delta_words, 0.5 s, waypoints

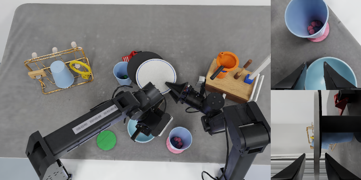R 105 854 356, -85 0 52, -1 100 0, 28. L 55 830 192, 43 89 -13, -60 17 -78, 24. Camera 976, -2 93 37, 100 2 0

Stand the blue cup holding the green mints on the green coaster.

R left 1 down 1 tipaway 0 close 28 L left 41 down 1 away 56 tipaway 3 ccw 3 tipleft 7
